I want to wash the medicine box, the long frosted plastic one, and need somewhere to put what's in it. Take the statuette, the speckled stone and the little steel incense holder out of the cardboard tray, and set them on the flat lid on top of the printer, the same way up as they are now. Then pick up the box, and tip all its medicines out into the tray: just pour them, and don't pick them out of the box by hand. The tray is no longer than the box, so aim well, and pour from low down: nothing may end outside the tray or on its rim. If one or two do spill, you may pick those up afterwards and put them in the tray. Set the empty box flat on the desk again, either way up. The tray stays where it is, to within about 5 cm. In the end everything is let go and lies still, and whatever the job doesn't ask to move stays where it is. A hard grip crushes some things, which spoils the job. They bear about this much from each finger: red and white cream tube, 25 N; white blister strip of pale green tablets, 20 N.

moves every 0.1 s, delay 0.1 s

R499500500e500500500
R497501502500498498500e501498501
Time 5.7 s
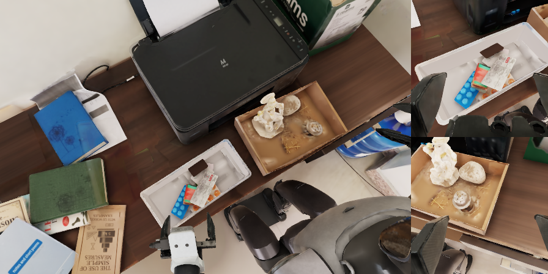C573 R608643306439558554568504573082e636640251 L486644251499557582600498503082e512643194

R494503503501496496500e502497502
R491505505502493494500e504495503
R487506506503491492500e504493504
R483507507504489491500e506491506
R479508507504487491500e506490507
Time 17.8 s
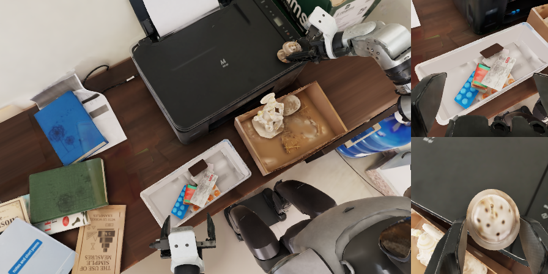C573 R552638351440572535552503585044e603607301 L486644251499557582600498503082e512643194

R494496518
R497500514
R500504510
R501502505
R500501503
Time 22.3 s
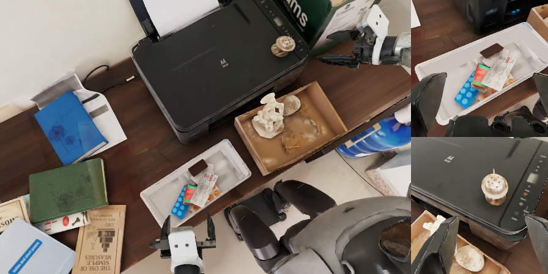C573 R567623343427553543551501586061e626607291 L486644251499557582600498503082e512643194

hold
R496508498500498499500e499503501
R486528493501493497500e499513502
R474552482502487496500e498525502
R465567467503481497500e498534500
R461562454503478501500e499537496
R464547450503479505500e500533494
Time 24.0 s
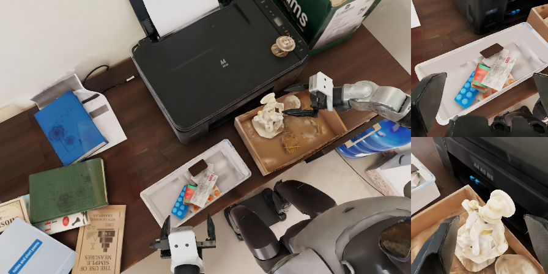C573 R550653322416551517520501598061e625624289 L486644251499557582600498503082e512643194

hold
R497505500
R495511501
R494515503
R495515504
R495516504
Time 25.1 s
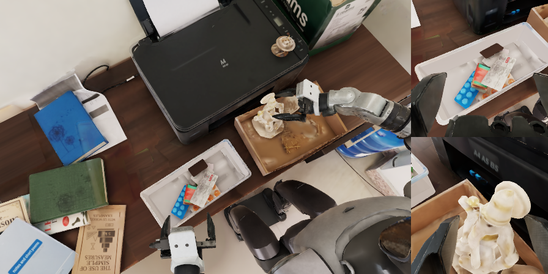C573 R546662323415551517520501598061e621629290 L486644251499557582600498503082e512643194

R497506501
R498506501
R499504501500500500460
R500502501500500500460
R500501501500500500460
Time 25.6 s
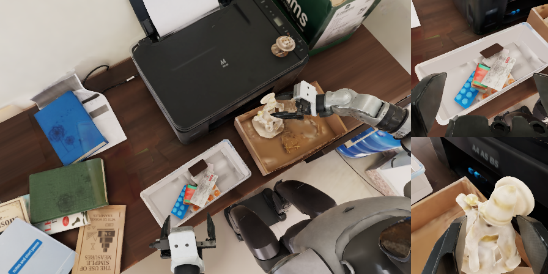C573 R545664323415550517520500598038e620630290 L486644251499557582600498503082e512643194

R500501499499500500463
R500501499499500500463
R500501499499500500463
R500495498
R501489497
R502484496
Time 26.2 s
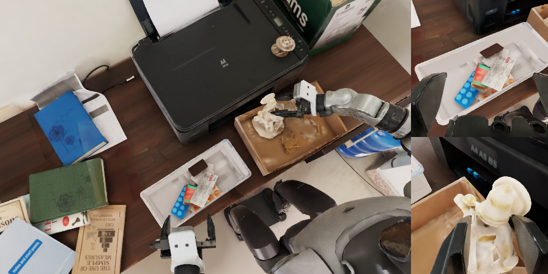C573 R546664323416552517520501598038e620630290 L486644251499557582600498503082e512643194

R500478497
R498474498501500503490
R497476499502500503490
R497483500501500503490
R497487501501500503490
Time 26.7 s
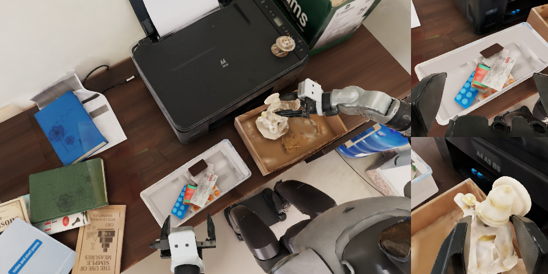C573 R547659321417554516520501598038e622627290 L486644251499557582600498503082e512643194

R497489502501500503490
R497489503502500503490
R497490503502500504490
R497490503502500504490
R497491502501500503490
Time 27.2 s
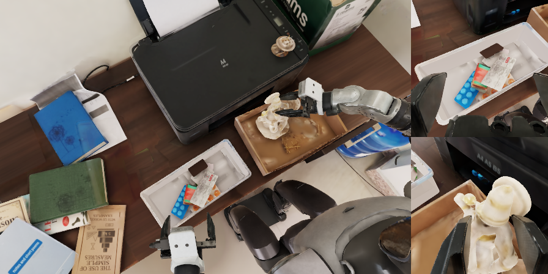C573 R546657322416552517520501598038e622626290 L486644251499557582600498503082e512643194

R499496501
hold
hold
hold
R499494500
R499488501500501500490
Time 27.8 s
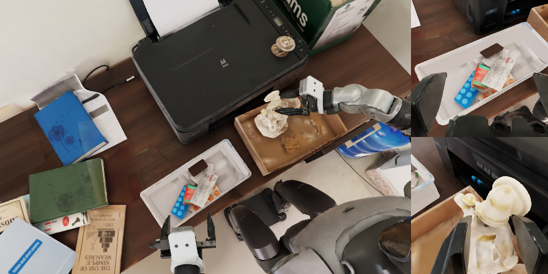C573 R546656322416551517520501598038e622626290 L486644251499557582600498503082e512643194

R498484500500502500490
R498483499
R498484499500502500490
R498484500
R498484499500502500490
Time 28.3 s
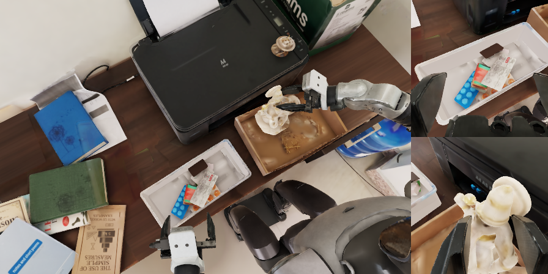C573 R545648322416551519522501597038e622623292 L486644251499557582600498503082e512643194

R499488500
R499488500
R499487500500502500490
R499484500
R499484500500502500490
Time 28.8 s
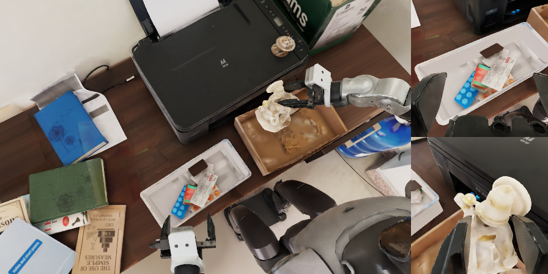C573 R544642322416551521524500597038e622620293 L486644251499557582600498503082e512643194

R499484501
R499485501499502499490
R499485501499503499490
R500489501
R500489502
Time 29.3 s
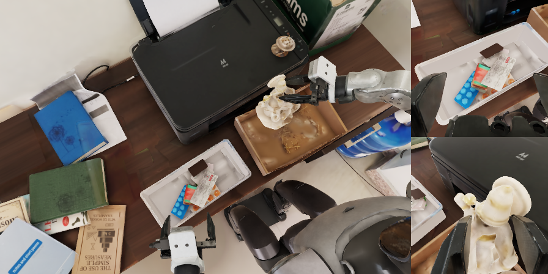C573 R543635322417551522526500596038e620616294 L486644251499557582600498503082e512643194

R499487502500502500490
R499485503500503500490
R500485504500504500490
R500485503499503500490
R499485503499503500490
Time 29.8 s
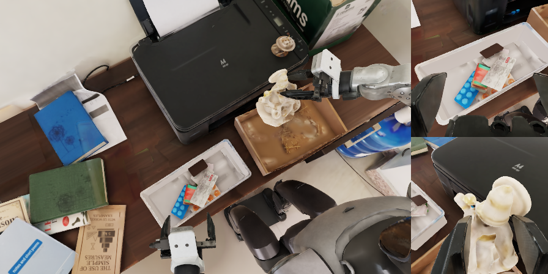C573 R542628322417551524528500596038e619613296 L486644251499557582600498503082e512643194

R499485504499503500490
R500488504499503499490
R496490504499503499490
R493491506499504500490
R492492506499504500490
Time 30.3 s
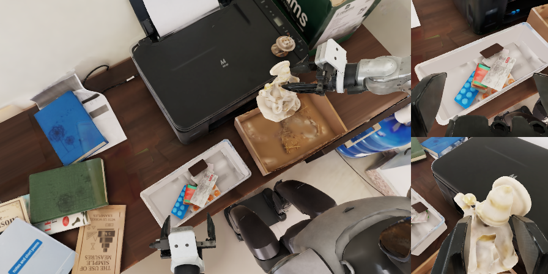C573 R540621323418550527531499595038e615610297 L486644251499557582600498503082e512643194

R491497508499504499490
R489500509499504499490
R487502510499504499490
R488502512499504499490
R492502510500503498490e485504504
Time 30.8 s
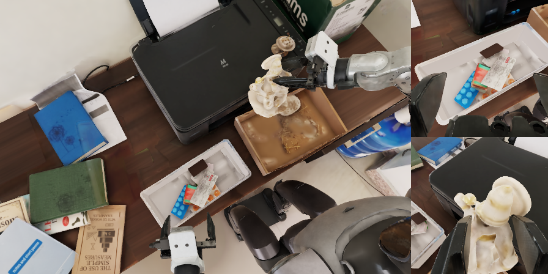C573 R534619325419550529534501594038e609609300 L486644251499557582600498503082e512643194

R492503511500504498490e485504504
R491501512501505499490
R489500513501505499490
R487501513501505499490
R486502512501504499490
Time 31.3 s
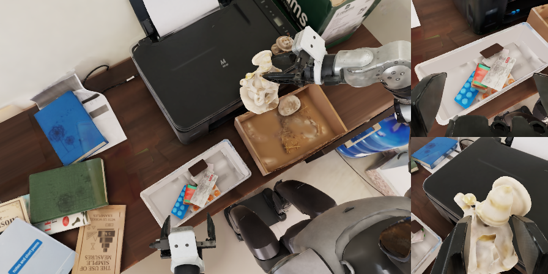C573 R529619328420551532538502593038e603609301 L486644251499557582600498503082e512643194

R486501513501504499490
R487501514502505499490
R490501511502504499490
R490501510502504499490
R489500511502504499490
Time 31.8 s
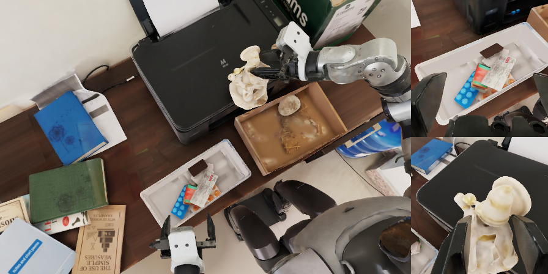C573 R524620331422552535541502591038e597608302 L486644251499557582600498503082e512643194

R486500511502504499490
R486500512502504499490
R486501512502504499490
R486500512502504499490
R486500512502504499490
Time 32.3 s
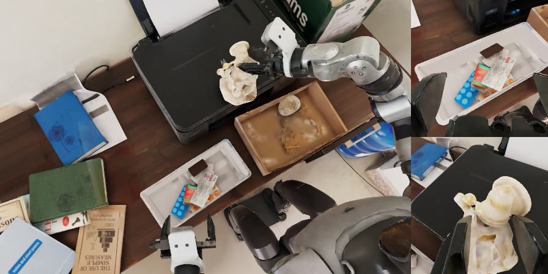C573 R517620335423552538546502589038e589607301 L486644251499557582600498503082e512643194

R490500510502503499490
R491500510502503499490
R489500510503503498490
R486499510503503499490
R486500511503504498490
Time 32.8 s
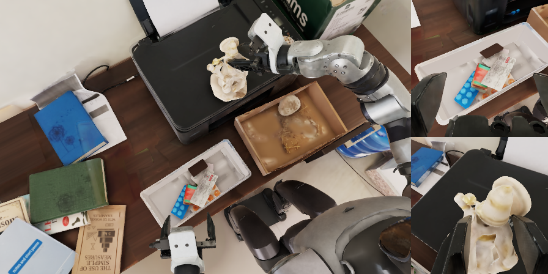C573 R511620337424552540548503588038e583605300 L486644251499557582600498503082e512643194

R490500511503504498490
R495504508503502498490
R499508508503502498490
R499507504503501498490
R500506503503501498490
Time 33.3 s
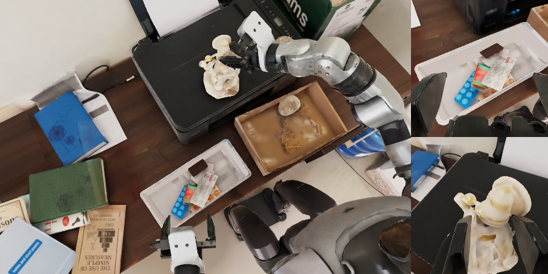C573 R508623340426552542551503586038e579604298 L486644251499557582600498503082e512643194

R501504502503500498490
R500502501503500498490
R500501501503500498519
R500501502503500498519
R500501501503500498515
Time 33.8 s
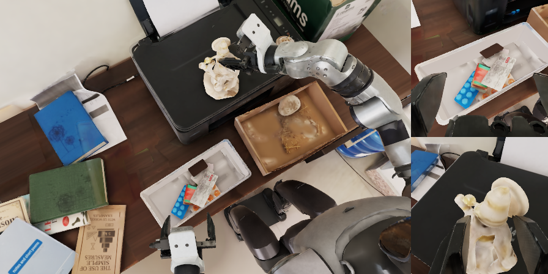C573 R508623340425551543551503586046e579605298 L486644251499557582600498503082e512643194

R502504501502500496500
R502505502502500496500
R502505502502501497500
R502504501
R504499496
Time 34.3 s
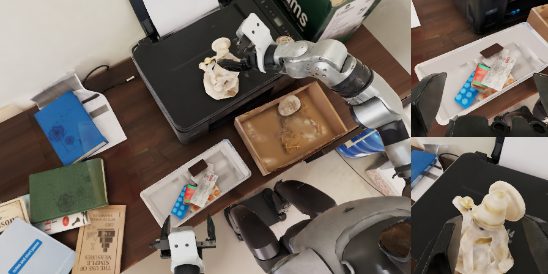C573 R508623340426551544551500586055e579605298 L486644251499557582600498503082e512643194

R508495494
R511491492
R510490490
R509490489
R509490489
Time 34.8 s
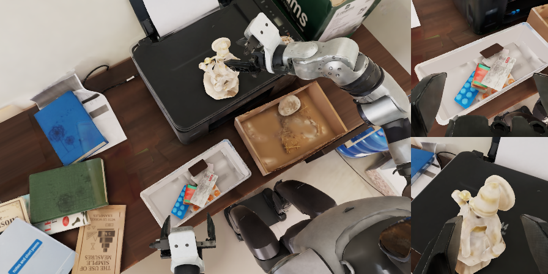C573 R513620338427551546552498585055e583605300 L486644251499557582600498503082e512643194

R510490490
R508492492
R507492491499499502527
R507492490500499504527
R508490488501499505514
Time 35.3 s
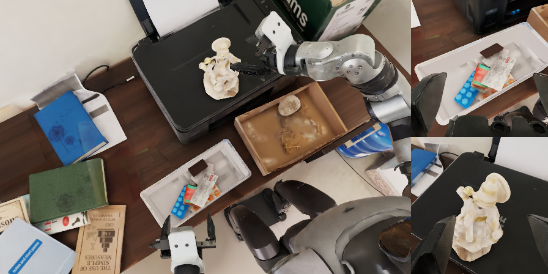C573 R517616335427550546552498585080e588606301 L486644251499557582600498503082e512643194

R508488487501499506500
R508486487501499506500
R508487488501499506500
R508487488501499506500
R507490490501499505500
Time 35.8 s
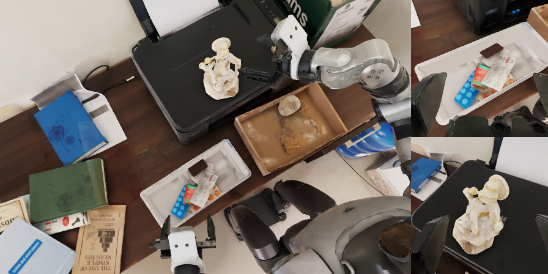C573 R520612331424544547552498586081e592608302 L486644251499557582600498503082e512643194

R507490490501499505500
R507489490502499506500
R508488488502499507500e503514500
R508487488502500508500e502515499
R509487488503500507500
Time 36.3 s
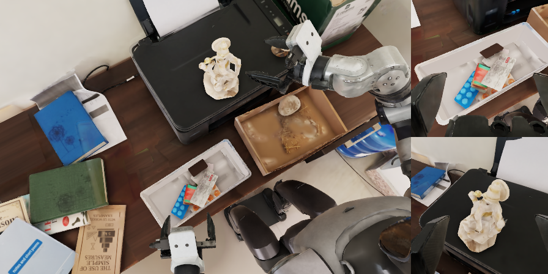C573 R523608327420536548551499586081e596612302 L486644251499557582600498503082e512643194

R510486489503500507500
R507491492501499505500
R507491493501500506500
R508491492501500506500e500511499
R509490490502500507500e500512498
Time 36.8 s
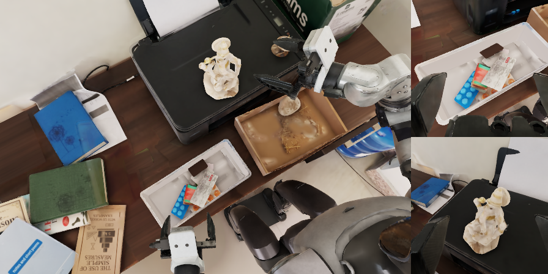C573 R527603323417527550551498586081e597615301 L486644251499557582600498503082e512643194

R510489489502500507500
R510490490503500506500
R508492492502500505500
R505496496500500503500
R502499499
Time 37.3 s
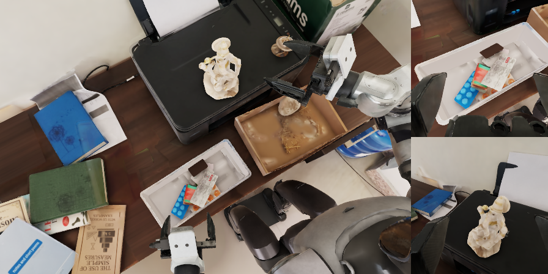C573 R530599319416517551551498586081e598618301 L486644251499557582600498503082e512643194

R501502501
R501502501
R501502501
R501502501
R501502501
hold
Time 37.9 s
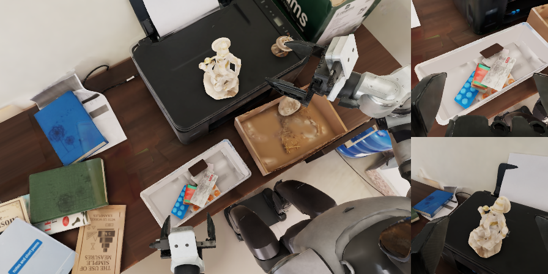C573 R530599319415518550551499586081e599619301 L486644251499557582600498503082e512643194

hold
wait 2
R502505504500501499500e503501500
R506520513499504496500e511505498
R512541524498509490500e521508496
R520562533499512485500e530510492
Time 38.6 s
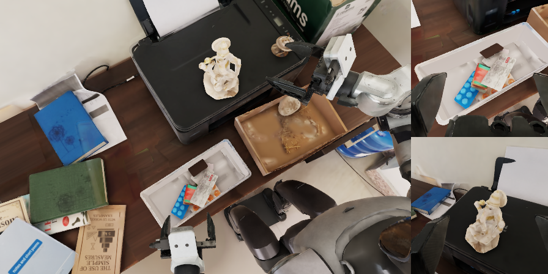C573 R532604322418522553554500584081e602620300 L486644251499557582600498503082e512643194

R529579533499511480500e537510488
R540590527500509476500e541509483
R548595516500504474500e541504480
R553595502499499473500e539500478
R555587489497494474500e534496478
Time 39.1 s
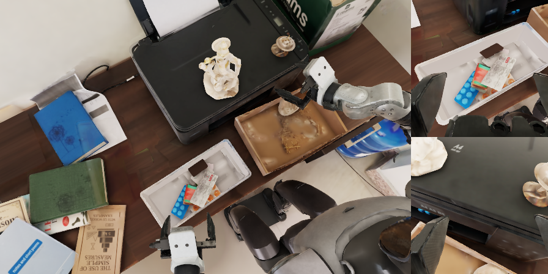C573 R554649334443554562563480575081e620623292 L486644251499557582600498503082e512643194

R551574479495491477500e527494480
R542556476495491481500e520493484
R526534481497492488500e512495490
R511515490499495495500e505497495
R502504496501497499500
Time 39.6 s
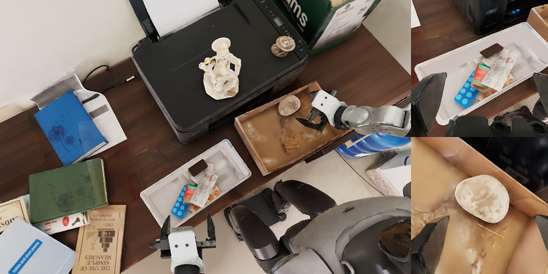C573 R571672326453572551549473583081e630621285 L486644251499557582600498503082e512643194

hold
hold
hold
hold
hold
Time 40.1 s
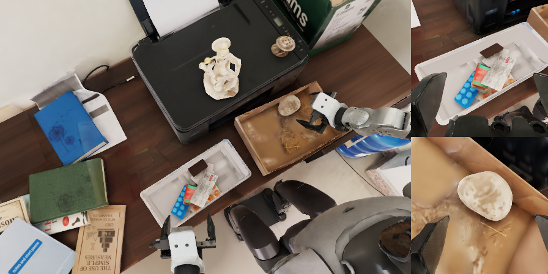C573 R571672325453571551548472583081e630621285 L486644251499557582600498503082e512643194

hold
hold
hold
R498504504
R495509507
R494512509
